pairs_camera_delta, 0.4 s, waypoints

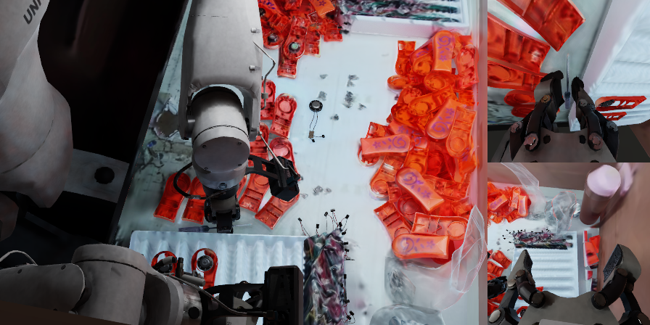R 56 220 727, 82 32 48, -5 87 -49, 120. L -34 105 1023, 1 62 79, 15 78 -61, 12. Camera 953, 0 -50 -87

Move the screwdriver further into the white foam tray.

L: position x=+2 y=+1 z=+1 rotation rx=+0.3 ry=+0.4 rz=+0.1 grip=-12
